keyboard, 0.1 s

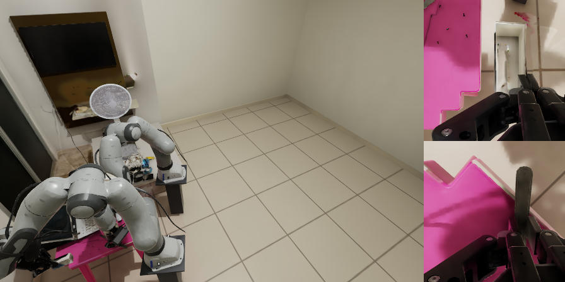R -550 1227 589, 0 100 0, -38 0 -93, 13. L -753 1074 413, 41 89 19, 42 -1 -91, 2. Camera 1240, 0 62 79, 100 0 0

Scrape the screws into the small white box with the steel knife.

R> a3 s4 e1 x13 L> x2
